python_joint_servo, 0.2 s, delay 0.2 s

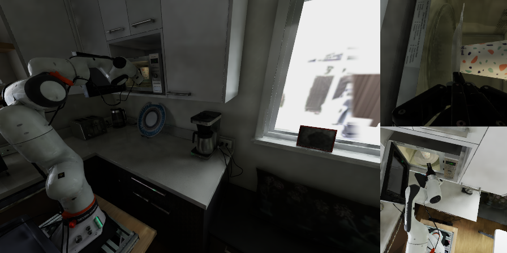R joints -24 -12 36 -103 57 159 38, 671 200 625, 84 46 -28, 27 10 96, 1. Camera -152 -676 648, 82 44 -36, 46 -89 -2
arm.servo_j([-0.417, -0.210, 0.635, -1.801, 1.002, 2.778, 0.670])
arm.gripper.move(0.001)

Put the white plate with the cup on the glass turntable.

arm.servo_j([-0.435, 0.012, 0.729, -1.651, 0.660, 2.917, 0.941])
arm.gripper.move(0.000)
